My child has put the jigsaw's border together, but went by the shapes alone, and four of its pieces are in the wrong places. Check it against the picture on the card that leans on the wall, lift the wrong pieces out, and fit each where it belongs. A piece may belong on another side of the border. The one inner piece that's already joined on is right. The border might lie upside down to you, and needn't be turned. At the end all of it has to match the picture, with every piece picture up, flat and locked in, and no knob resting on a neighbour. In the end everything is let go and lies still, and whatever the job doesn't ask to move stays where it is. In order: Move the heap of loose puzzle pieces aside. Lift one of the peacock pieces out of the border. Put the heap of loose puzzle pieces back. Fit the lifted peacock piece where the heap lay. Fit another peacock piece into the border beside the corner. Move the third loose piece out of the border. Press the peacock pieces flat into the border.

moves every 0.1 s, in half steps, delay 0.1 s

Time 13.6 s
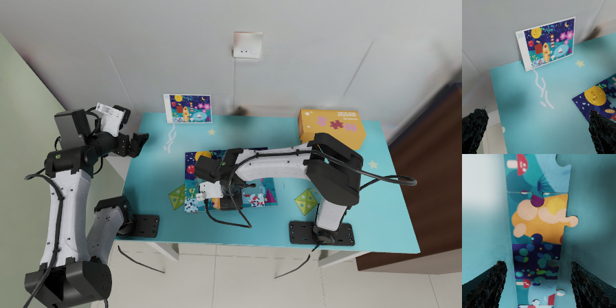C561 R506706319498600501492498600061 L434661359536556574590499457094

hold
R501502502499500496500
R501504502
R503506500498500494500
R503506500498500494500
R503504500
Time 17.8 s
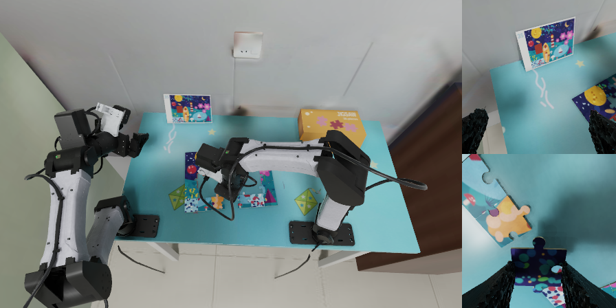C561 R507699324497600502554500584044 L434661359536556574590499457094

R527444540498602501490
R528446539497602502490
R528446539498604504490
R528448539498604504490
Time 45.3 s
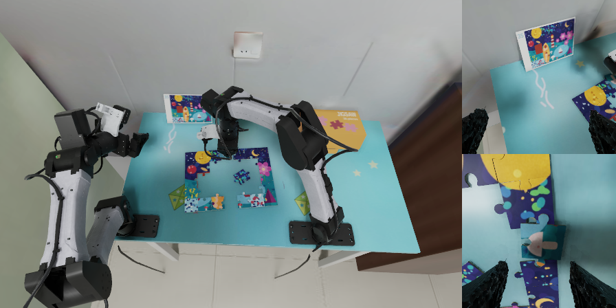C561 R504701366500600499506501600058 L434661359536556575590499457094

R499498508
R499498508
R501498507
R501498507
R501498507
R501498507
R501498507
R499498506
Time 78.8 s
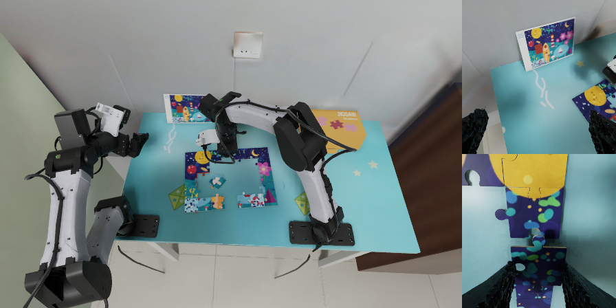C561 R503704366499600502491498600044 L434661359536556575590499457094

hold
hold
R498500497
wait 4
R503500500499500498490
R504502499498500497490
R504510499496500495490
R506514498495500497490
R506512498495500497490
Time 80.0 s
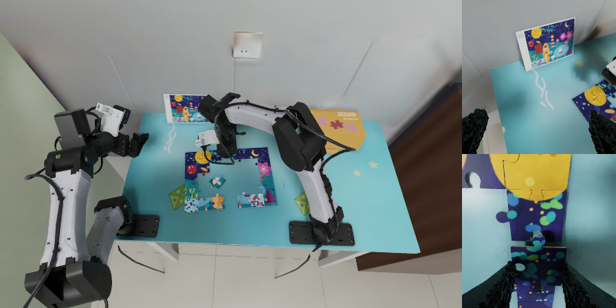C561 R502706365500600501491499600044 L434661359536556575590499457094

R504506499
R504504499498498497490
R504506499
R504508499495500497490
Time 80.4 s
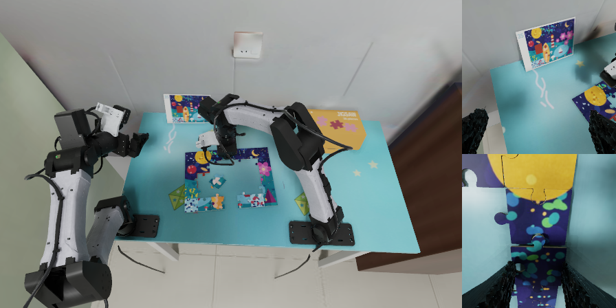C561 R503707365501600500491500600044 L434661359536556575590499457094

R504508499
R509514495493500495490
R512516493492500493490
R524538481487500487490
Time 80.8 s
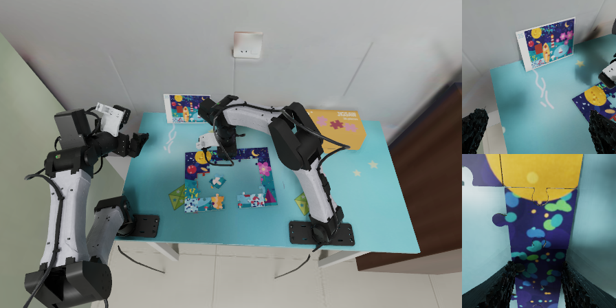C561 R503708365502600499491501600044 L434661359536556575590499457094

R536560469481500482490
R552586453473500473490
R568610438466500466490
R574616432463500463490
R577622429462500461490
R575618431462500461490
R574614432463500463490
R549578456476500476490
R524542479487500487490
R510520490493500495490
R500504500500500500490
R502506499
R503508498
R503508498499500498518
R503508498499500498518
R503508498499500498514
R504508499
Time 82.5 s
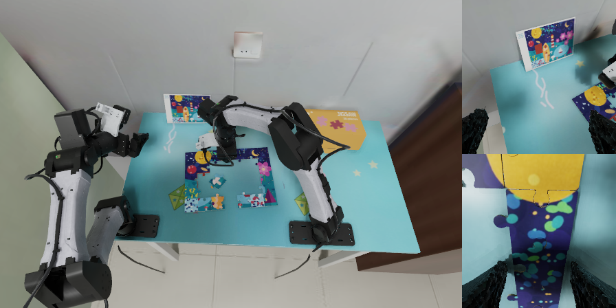C561 R503708365502600500491501600060 L434661359536556575590499457094

R504508499
R504508499
R504508499
R504508499
R504506499
R504506499
R504506499
R504506499
R504506499
R504506499
R498494504501500502500
R495480509504500505500
R491458512507500509500
R488436514513500513500
R485416517516500518500
R484398518520500522500
R487386503516480520500
R492388486510460513500
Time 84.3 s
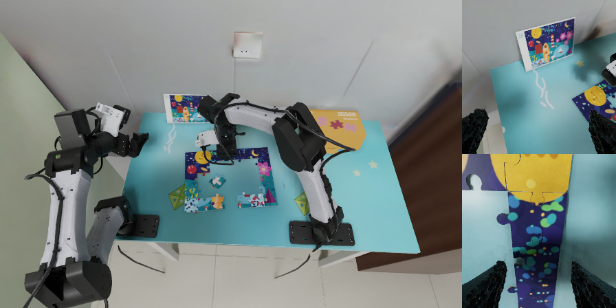C561 R502704366498600503491497600061 L434661359536556575590499457094

R498398456504438505500
R501404428499422498500
R504406408498412497500
R507406400498408497500
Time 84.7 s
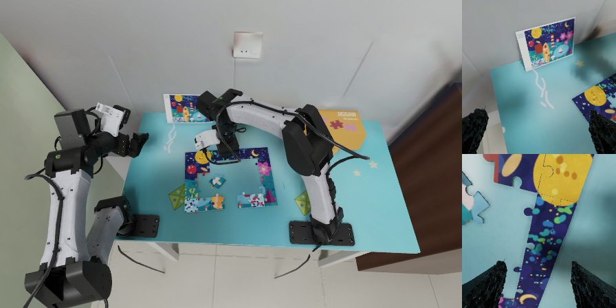C561 R501695361497600504466495594061 L434661359536556575590499457094

R514422395496406495500
R520440390497406492500
R511484414497430492500
R501518443496454495500
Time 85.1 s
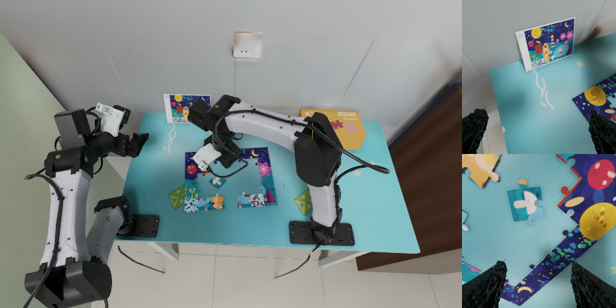C561 R499689346499600502429498570061 L434661359536556575590499457094

R493536472499478498500
R480540491501492504500
R473538498503498508500
R473536498502500506500
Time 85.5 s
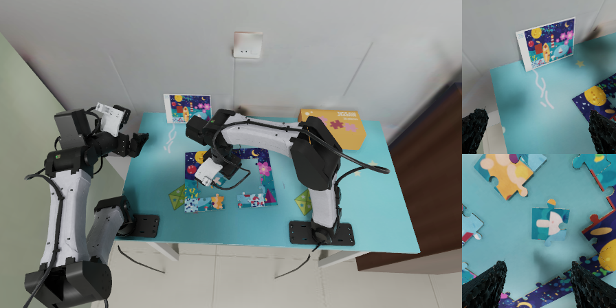C561 R500696340502600500421502561061 L434661359536556575590499457094

R477524500502502506500
R478514502502502506500
R484504500502502506500
R489498499
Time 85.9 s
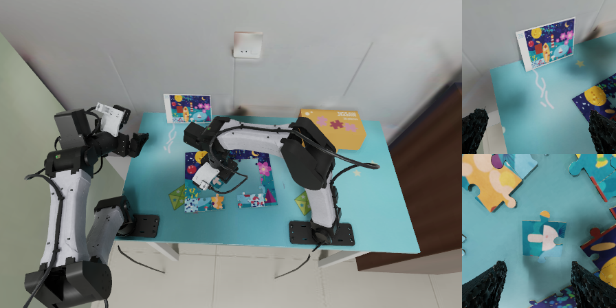C561 R497701340501600500421501561061 L434661359536556575590499457094

R493494498
R496492498
R496492498
R496490498
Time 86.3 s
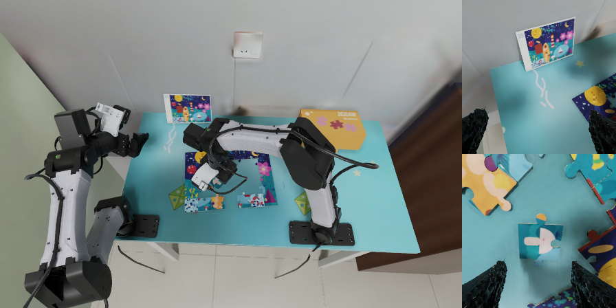C561 R497702340500600501421500562061 L434661359536556575590499457094

R496490498
R496490498
R496490498
R496490498
R496490498
R496490498
R496490498
R497490500
R497490500
R497490500
R497492500
R497492500
R497490500
R497490500
R497492500
R497492500
R497492500
R497490500
R497490500
R496500498
R492506496500502503500
R491512495
R492512496
R493518498
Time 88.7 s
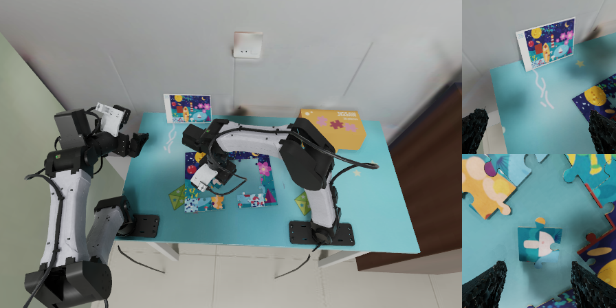C561 R496702339500600501422499562061 L434661359536556575590499457094

R495522497501502502500
R495528494
R497532492500504500500
R498526497
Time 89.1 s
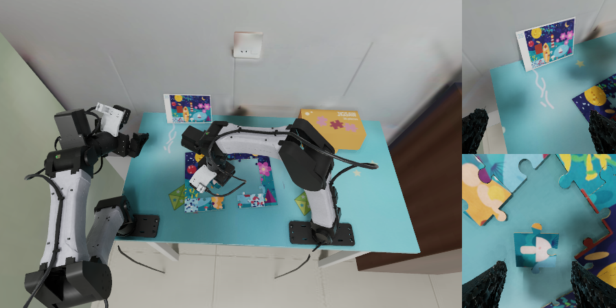C561 R495703339498600502422497562061 L434661359536556575590499457094

R498522501
R501516502
R503514500
R503514500
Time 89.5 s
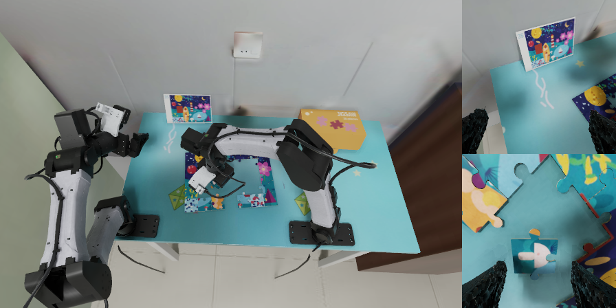C561 R494704338498600502423497563061 L434661359536556575590499457094

R504514499
R504514499
R503514500
R504514499
R504514499
R504514499
R504514499
R504514499
R503512500
R503508500
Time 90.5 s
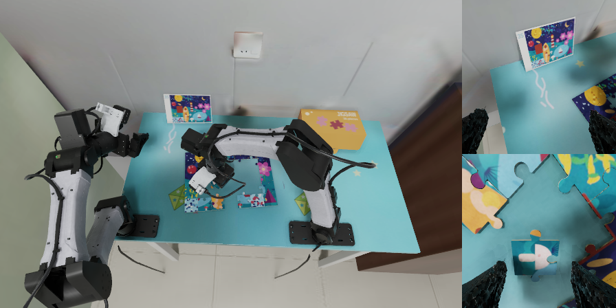C561 R494705338498600502423497564061 L434661359536556575590499457094

R501504502
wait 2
R501502502499500498500
R504502502498498497500
R504506502
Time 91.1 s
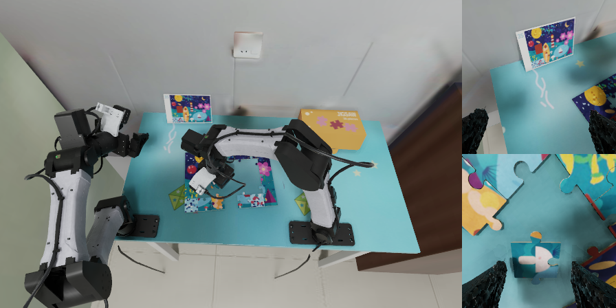C561 R494706338499600502423498564061 L434661359536556575590499457094

R506506501496498495500
R504504502
R504504502
R504502502498498497500
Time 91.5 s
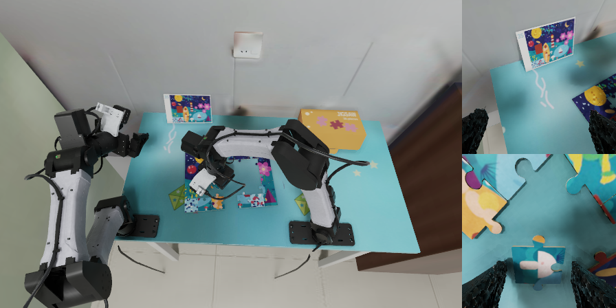C561 R495708338500600501423500564061 L434661359536556575590499457094

R504500502
R504502502
R504502502498500497500
R503506500
R503510500
R503510500
R503510500
R503510500
R503510500
R503508500
R503508500
R503510500
R503510500
R502504499499500498500
R500498500500500500500
R500498500500500500470
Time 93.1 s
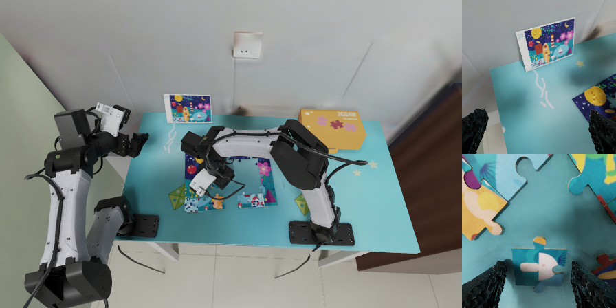C561 R495709338501600501423500564061 L434661359536556575590499457094

R500500500500500500470
R502500499500500500484
R502500499500500500488
R502500499500500500488
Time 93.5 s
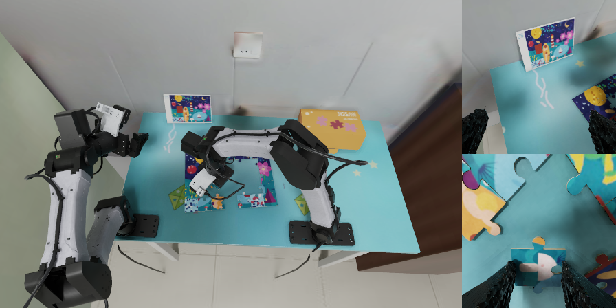C561 R495709338501600501423500564044 L434661359536556575590499457094

R503500500500500500488
R498482501502500503490
R492466503505500509490
R489446506508500514490
R486424508510500520490
R498406497509520518490
R512394486507538512490
R538400465502560506490
R563408445496574498490
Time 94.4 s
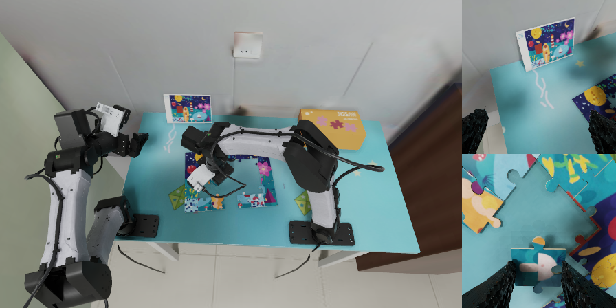C561 R494700338494600504430493571044 L434661359536556575590499457094

R582420433492584496490
R594430426491590495490
R579466432491582495490
R558496441492572496490
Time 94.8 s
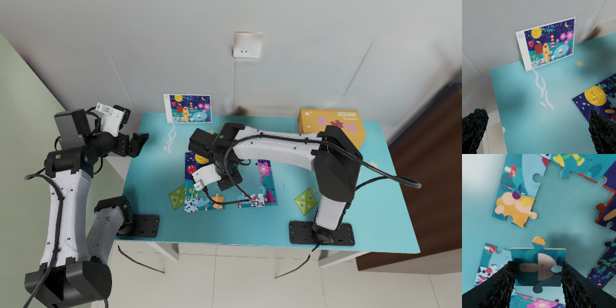C561 R503691328496600503461496592044 L434661359536556575590499457094

R529524459496550498490
R506538475498534501490
R483530488502522509490
R473528495503516510490
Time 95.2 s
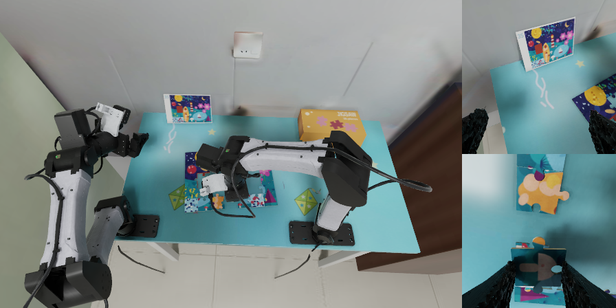C561 R509697321502600500484500599044 L434661359536556575590499457094

R478524497503510510490
R480520498502508509490
R484508500502504509490
R486498501501502507490
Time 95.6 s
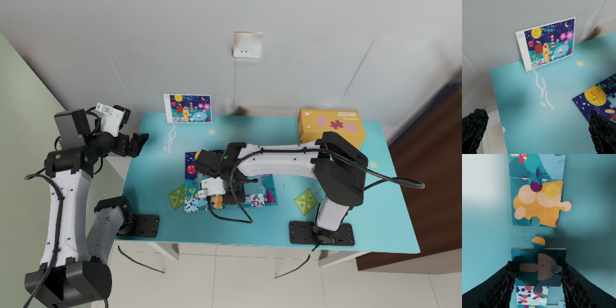C561 R508701321500600501489499599044 L434661359536556575590499457094

R490496500502502506490
R492494499
R493494498
R494494499
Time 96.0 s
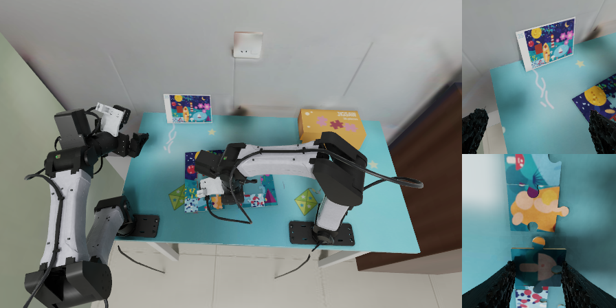C561 R507702321499600501490498600044 L434661359536556575590499457094

R494494499
R494494499
R494494499
R496494501
R496494501
R496494501
R497494500
R497494500
R497494500
R497494500
R497494500
R497494500
R497494500
R497494500
R498494501
R498494501
R498494501
R498494501
R498494501
R497500500
R496506498500502503490
R496508498
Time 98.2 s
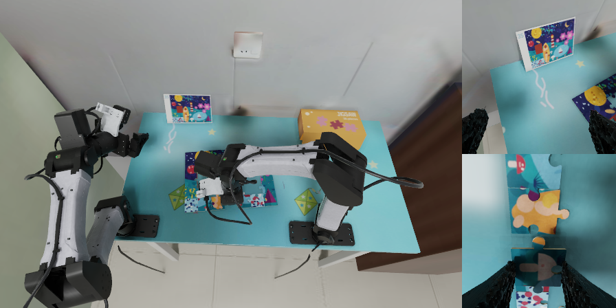C561 R506702320498600502490498600044 L434661359536556575590499457094

R495512497500504503490
R493514495
R493514495
R495510497
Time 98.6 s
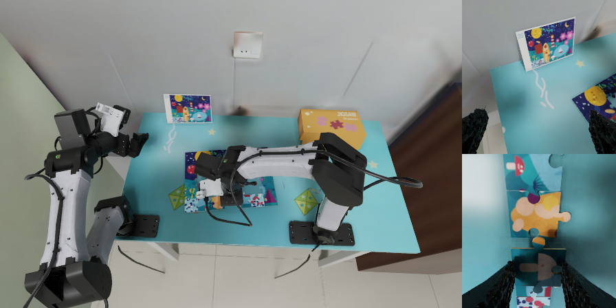C561 R506703320497600502492498600044 L434661359536556575590499457094

R496508498
R499508498
R500508497
R500506497
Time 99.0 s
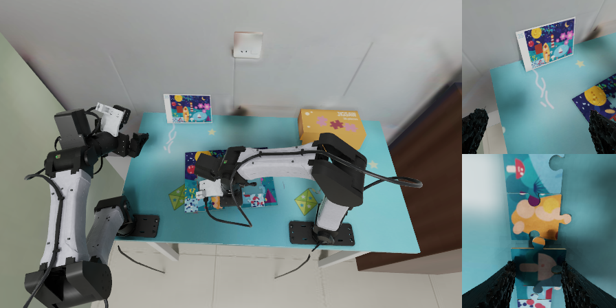C561 R505704320497600502492497600044 L434661359536556575590499457094

R500506497
R500506497
R502506499
R502506499
R502506499
R502506499
R502506499
R502506499
R502506499
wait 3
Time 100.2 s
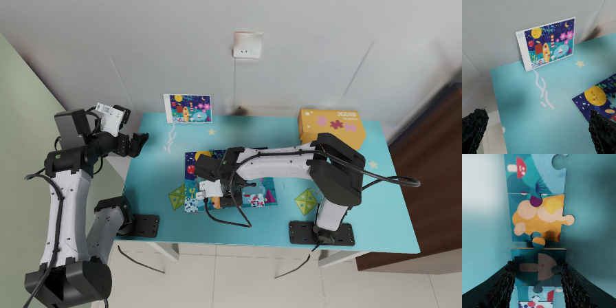C561 R505704320497600502492498600044 L434661359536556575590499457094

hold
R500502500
R499506498
R500506500
R500506500
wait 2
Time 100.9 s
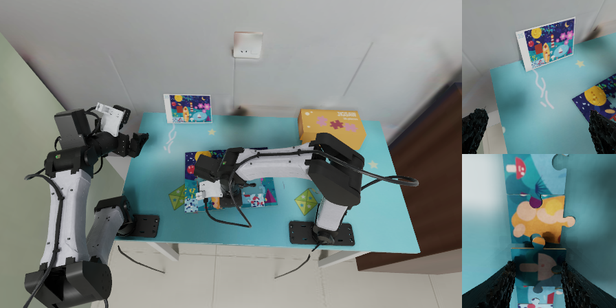C561 R505705320497600502492498600044 L434661359536556575590499457094

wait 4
R503504498
R503506498
R503504498
R499502498
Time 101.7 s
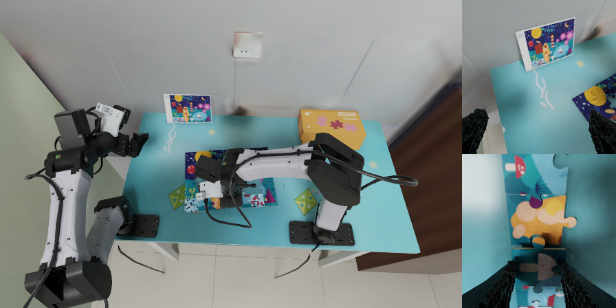C561 R506706319497600502492498600044 L434661359536556575590499457094

hold
hold
hold
hold
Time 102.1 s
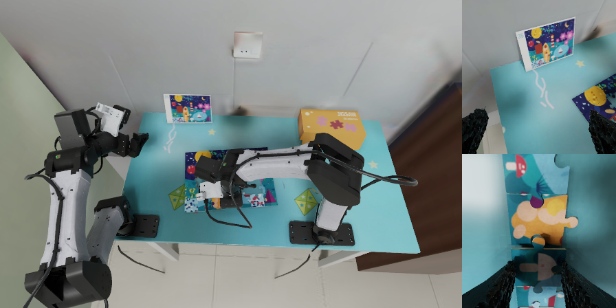C561 R505706319497600502492498600044 L434661359536556575590499457094

hold
hold
R502502499
R504506499
R504506499
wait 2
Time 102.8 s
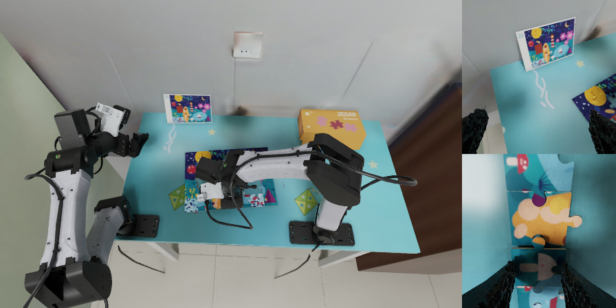C561 R506707319498600502492498600044 L434661359536556575590499457094

hold
hold
hold
hold
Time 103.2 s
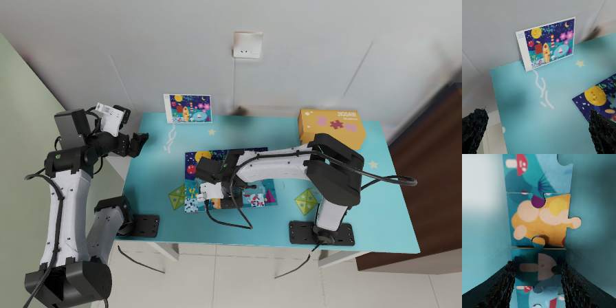C561 R506707319497600502492498600044 L434661359536556575590499457094

hold
R501498502
R502496503
R504500502500500497490
R504502502
R504504502
R506506501499500496490
R506508501
R507510499498500494490
R512514499498500491490
R516516498497500490490
R528524493496500485490
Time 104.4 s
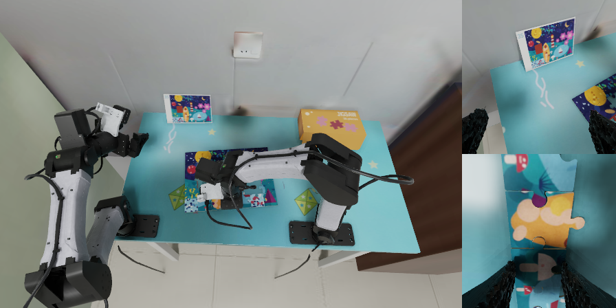C561 R506708319499600501492499600044 L434661359536556575590499457094

R540534489492500481490
R555546482490500472490
R573560476488500466490
R579564474486500463490
R583568473486500460490
R579564474486500463490
R577560475486500463490
R552540485491500476490
R527522492496500488490
R512512496498500494490
R504506499500500500490
R504506499
R506506498
R509508498500500497518
R509508498500500497518
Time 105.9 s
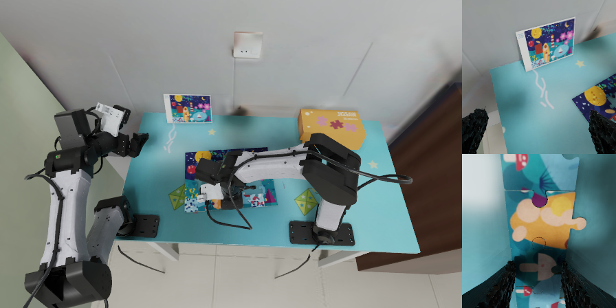C561 R506709319499600501492499600046 L434661359536556575590499457094

R509508498499500496514
R500500500500500500500
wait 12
R492480503503500508500
R484460505505500516500
R481446508508500519500
